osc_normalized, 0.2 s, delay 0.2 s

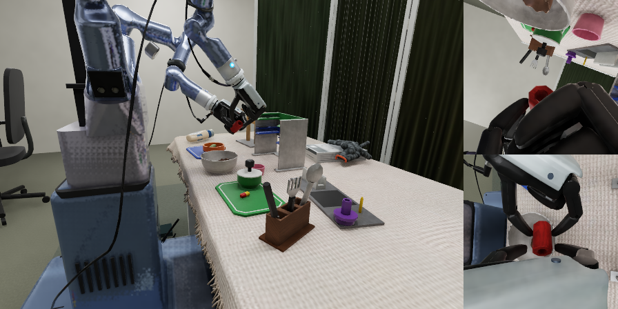R 353 -6 160, -35 34 -87, 93 5 -36, 36, tips -11 69 132, -10 127 138, -16 85 83, -34 84 78, -53 89 76. L 345 15 140, -5 -97 -24, 94 4 -34, 24, tips 20 71 127, 24 120 133, 23 85 77, 39 86 69, 57 92 62. Camera 102 -782 286, 27 92 -28, 96 -28 0

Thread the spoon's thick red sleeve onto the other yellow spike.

[0.002, -0.001, 0.001, -0.006, 0.006, 0.002, 1.00, -0.001, 0.032, -0.008, 0.001, -0.025, -0.007, 0.000, 0.000, 0.000, 0.000, 0.000, 0.000, 0.000, 0.000, 0.000, 0.000, 0.000, 0.000, 0.000, 0.000, 0.000, 0.99, 0.000, 0.000, 0.000, 0.000, 0.000, 0.000, 0.000, 0.000, 0.000, 0.000, 0.000, 0.000, 0.000, 0.000, 0.000]
